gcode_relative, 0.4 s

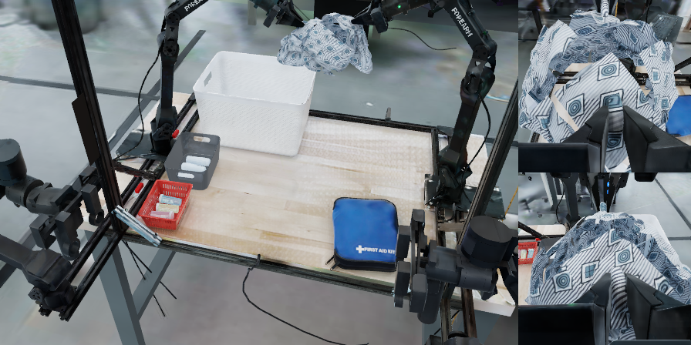R 136 -110 472, 5 87 -49, 100 -5 2, 10. L 132 43 448, -5 -88 -47, -100 4 3, 9. Camera -1148 -154 976, 75 18 -64, 24 -97 1

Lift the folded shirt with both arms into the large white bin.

T1 G91 G1 X1.2 Y3.0 Z0.3 A0.1 B0.4 C-0.2 S0.0
T2 G91 G1 X1.3 Y2.6 Z2.7 A-0.2 B0.1 C0.2 S0.0
